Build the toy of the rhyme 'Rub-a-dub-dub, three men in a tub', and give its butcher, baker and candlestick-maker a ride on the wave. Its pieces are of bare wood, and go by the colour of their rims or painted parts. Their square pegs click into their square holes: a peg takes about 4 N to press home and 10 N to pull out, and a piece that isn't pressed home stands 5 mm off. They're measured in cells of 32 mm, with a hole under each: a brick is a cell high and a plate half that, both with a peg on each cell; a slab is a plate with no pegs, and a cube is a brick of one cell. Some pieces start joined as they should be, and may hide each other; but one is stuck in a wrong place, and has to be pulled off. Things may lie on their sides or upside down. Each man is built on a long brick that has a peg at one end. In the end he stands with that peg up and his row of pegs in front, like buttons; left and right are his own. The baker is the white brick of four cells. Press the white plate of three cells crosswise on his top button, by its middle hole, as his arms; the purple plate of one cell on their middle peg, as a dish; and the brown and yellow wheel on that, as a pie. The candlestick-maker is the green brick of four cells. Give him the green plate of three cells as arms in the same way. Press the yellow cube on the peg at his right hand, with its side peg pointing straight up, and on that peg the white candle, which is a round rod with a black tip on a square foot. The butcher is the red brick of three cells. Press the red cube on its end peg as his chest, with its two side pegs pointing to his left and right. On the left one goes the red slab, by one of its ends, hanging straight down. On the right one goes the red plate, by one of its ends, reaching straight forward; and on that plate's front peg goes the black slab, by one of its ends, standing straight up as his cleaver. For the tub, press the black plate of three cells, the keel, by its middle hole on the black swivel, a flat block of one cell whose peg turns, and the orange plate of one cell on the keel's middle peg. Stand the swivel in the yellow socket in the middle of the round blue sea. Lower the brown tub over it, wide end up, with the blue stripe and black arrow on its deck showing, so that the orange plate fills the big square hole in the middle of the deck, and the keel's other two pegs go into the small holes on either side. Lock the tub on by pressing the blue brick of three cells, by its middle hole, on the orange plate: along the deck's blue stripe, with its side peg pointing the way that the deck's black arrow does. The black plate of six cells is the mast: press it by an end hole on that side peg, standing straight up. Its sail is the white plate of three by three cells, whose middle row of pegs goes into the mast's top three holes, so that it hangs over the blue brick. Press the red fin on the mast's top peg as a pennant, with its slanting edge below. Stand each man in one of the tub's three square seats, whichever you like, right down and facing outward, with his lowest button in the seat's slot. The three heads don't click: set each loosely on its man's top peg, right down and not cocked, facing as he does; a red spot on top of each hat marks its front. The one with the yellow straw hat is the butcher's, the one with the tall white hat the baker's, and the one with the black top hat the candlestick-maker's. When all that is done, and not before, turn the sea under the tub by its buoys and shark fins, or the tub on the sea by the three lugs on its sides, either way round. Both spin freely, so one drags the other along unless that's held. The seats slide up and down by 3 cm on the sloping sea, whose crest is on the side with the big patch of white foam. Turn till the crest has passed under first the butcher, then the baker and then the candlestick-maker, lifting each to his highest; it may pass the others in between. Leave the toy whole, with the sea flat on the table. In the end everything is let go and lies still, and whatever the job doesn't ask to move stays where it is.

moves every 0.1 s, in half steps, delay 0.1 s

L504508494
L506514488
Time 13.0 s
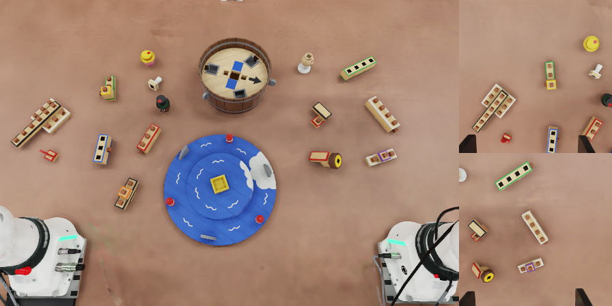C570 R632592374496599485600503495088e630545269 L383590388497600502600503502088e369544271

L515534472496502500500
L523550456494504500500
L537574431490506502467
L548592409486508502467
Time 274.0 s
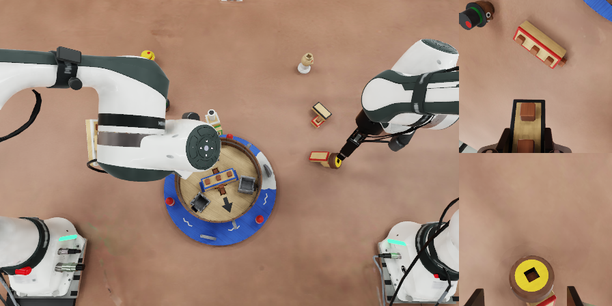C570 R584693318482594470434466433076e616544258 L439663318445576535496540409031e382545263

R494500496 L611468464488582522490
L617470462490584524490
L623472455493584526490
L627474451493584526490
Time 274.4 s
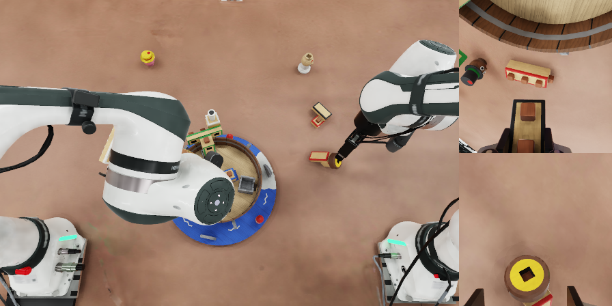C570 R583694318482594470432466435076e616544258 L453662308455576547455526415031e384545260

L635474445495582528490
L639474441497580528490
L637474445501572526490
L633474449502564522490
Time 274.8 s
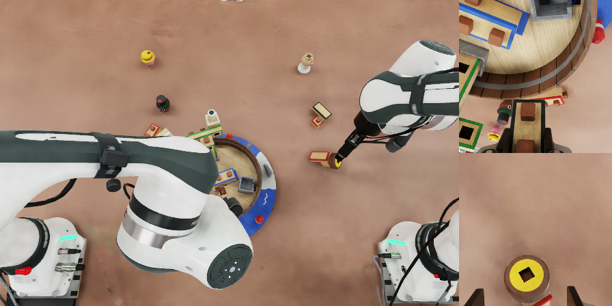C570 R583694317481594470432466435076e616544258 L468662296466575557421510439031e390546257

L619474462504550516490e562522497
L605474474506540512490e556522501
L584474490506526508490
L564470505508518506490
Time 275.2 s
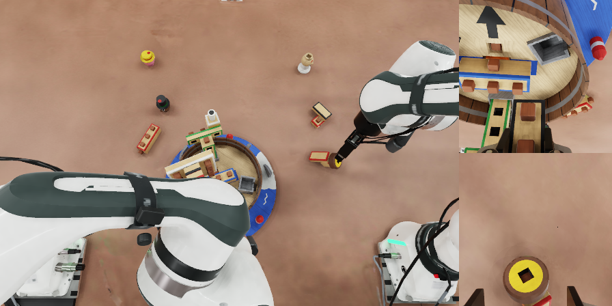C570 R583694317481593469432465435076e616544258 L482662285475574562407500462031e397549255

L546468517510508504490
R500498504 L534466521512504500490
R500498504 L528464523512502498490
L524464524512502498490
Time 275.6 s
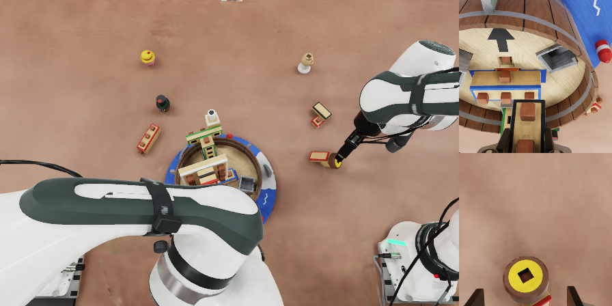C570 R583694317481593469432465435076e616544258 L486663284476574563406497467031e400550255

L522464524512502498490
L522464522512502498490
L520470518508500498490
L514482510
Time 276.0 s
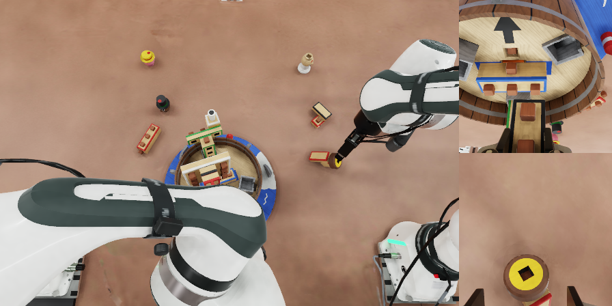C570 R583693318481593469432465435076e616544258 L488660286477572565405499468031e400550255

L508492506
hold
L500504500
L498504498
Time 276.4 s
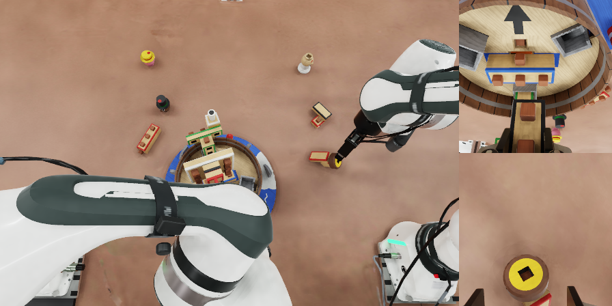C570 R583693318481593469432465435076e616544258 L489658287477571566405500468031e401551255

hold
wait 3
R500508498 L504504496
R500514496 L508512494
R498530490500498500500 L520532486
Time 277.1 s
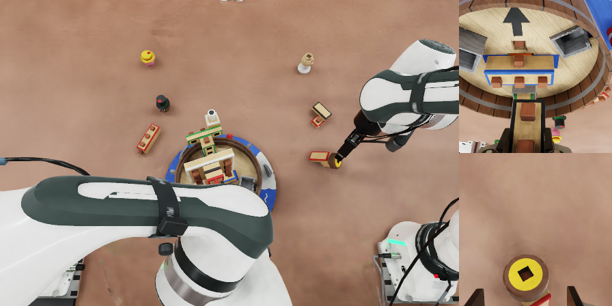C570 R583694317481593469432465435076e616544259 L489659287477571566405499468031e401551255

R494546488502496498500 L532552479
R494558486 L538576479502498498490
R492560482 L538588481
R494550482 L532578485
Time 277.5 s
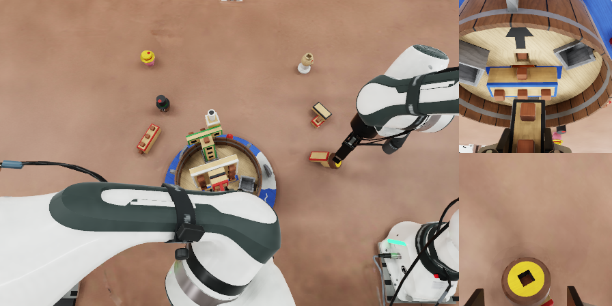C570 R582698317481593468434464434076e618545264 L492664285476571566405499468031e406553255

R496540484 L522570490
R498530488 L516556494
R500524488504502496500 L512546496
R502518490504502494500 L510534496
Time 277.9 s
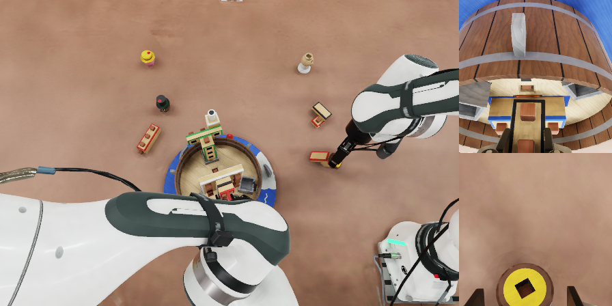C570 R581703315480592467434463434076e621546272 L494674284475570567406498467031e413558255

R502516490504502494500 L508530502
R504516490504502494500 L506526506
R502516490506502494500 L504524510
R502516490506502494500 L502524512
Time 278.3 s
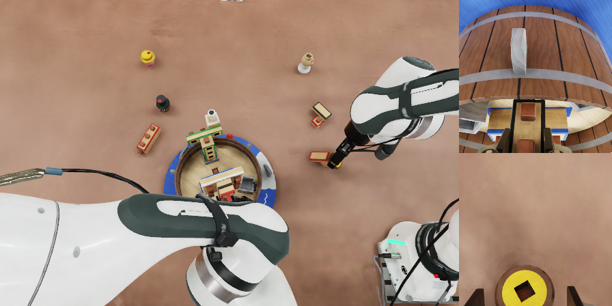C570 R581704315480592467434462435076e621547274 L494678284476570567405498468031e415559256

R504514490506502494500 L502520508
R504512490504500494500 L500518512
R504510490504500494500 L498514514
R504508492504502494500 L496512514
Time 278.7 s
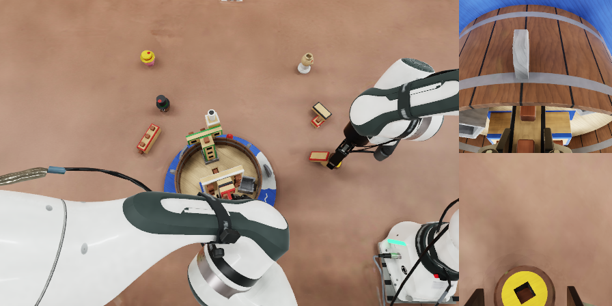C570 R580705314480592467434462435076e622547275 L494679285476570567405498467031e416560256

R504508492504502494500 L496512510
R504506492504500494500 L496512506
R504504492 L496512504
R502502496 L496512502
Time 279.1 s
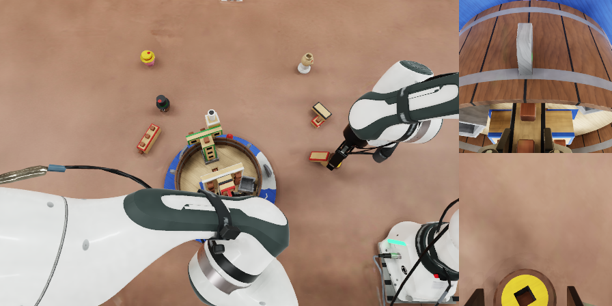C570 R581706314481593468433464435076e622547275 L494680286475570567406498467031e416560256

L496512502
L494510502
L494504502
L496500500
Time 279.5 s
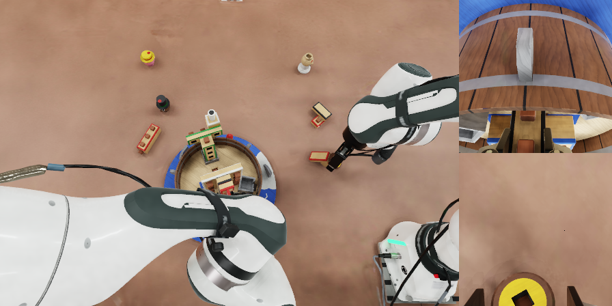C570 R581707313482593469433465434076e621547275 L494681286476571566406499467031e416560256

L498496500
L498496500
L498496500
L498496500
L498496500
L498496500
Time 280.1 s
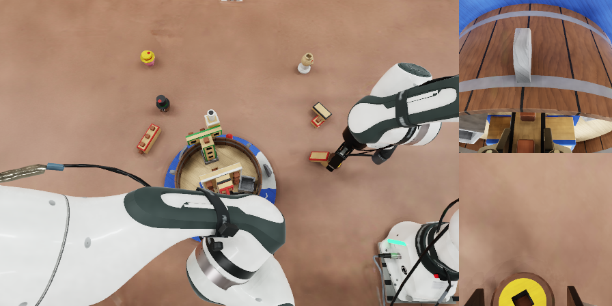C570 R581707313482593469433465434076e621547275 L494681287477571566406500467031e416560256

L498496498
L498496498
L498496498
L500496498
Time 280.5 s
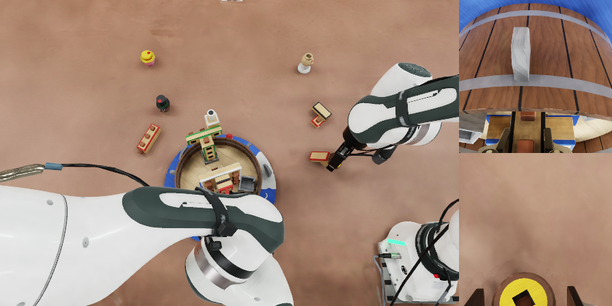C570 R581707313482593469433465434076e621547275 L494681287477571566406500467031e415559256

hold
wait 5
L498502504502498500490
L496502508
L496502510
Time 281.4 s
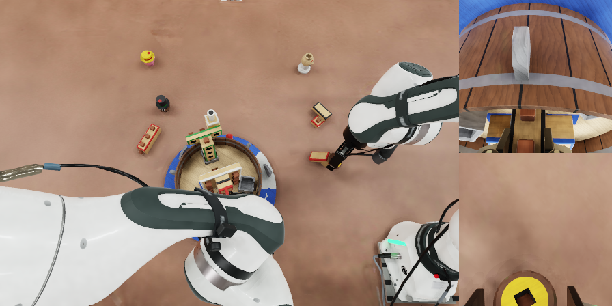C570 R581706314483594469433466434076e621547274 L494681287477571567406500467031e415559256

L494502512
L496502508
L498502506
L498502504
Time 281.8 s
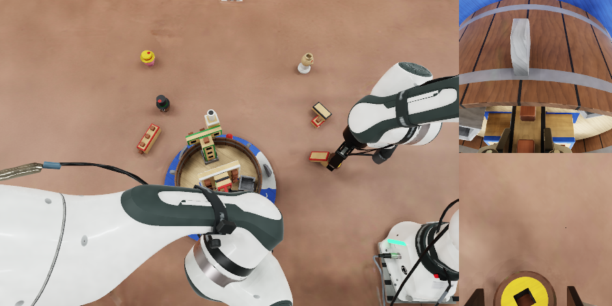C570 R581706314483594469433466434076e621547274 L493681288476571567406500466031e415559256

L500502504
L500502504
L500500506
L500500504
L500500504
